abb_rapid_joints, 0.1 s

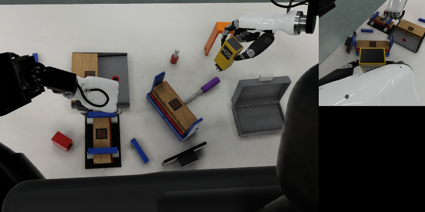R joints 75 -37 0 63 -74 24 32, 434 -120 221, -44 62 -65, 81 58 0, 39, tips -36 116 223, -30 171 204, -40 120 159, -60 125 150, -80 130 142. L joints -79 40 34 -76 127 33 -30, 338 199 58, -15 -2 -99, 3 -100 1, 73, tips 35 98 227, 27 187 204, 41 123 159, 61 128 151, 82 134 144. Camera 5 181 879, 39 -16 -91, -6 -99 14
T_ROB_R: MoveAbsJ [74.7,-37.2,0.3,62.6,-73.7,23.7,32.1], vmax, fine, tool0;
T_ROB_R: g_MoveTo 39.0;
T_ROB_R: Set_thumb [-36.0,115.6,222.9];
T_ROB_R: Set_index [-29.6,170.6,204.4];
T_ROB_R: Set_middle [-39.6,120.0,158.6];
T_ROB_R: Set_ring [-60.1,125.1,150.1];
T_ROB_R: Set_little [-80.3,130.0,142.2];
T_ROB_L: MoveAbsJ [-78.9,40.2,34.2,-76.0,127.2,32.7,-29.5], vmax, fine, tool0;
T_ROB_L: g_MoveTo 72.9;
T_ROB_L: Set_thumb [35.0,97.6,226.7];
T_ROB_L: Set_index [26.6,186.9,204.3];
T_ROB_L: Set_middle [40.9,122.6,159.0];
T_ROB_L: Set_ring [61.3,127.7,150.8];
T_ROB_L: Set_little [81.6,134.4,144.4];

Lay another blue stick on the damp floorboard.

T_ROB_R: g_MoveTo 0.0;
T_ROB_R: Set_thumb [-35.9,114.8,223.1];
T_ROB_R: Set_index [-29.7,169.9,204.5];
T_ROB_R: Set_little [-80.2,129.9,142.1];
T_ROB_L: MoveAbsJ [-78.4,39.6,34.2,-75.1,126.7,32.8,-29.9], vmax, fine, tool0;
T_ROB_L: g_MoveTo 88.5;
T_ROB_L: Set_index [26.6,186.7,204.3];
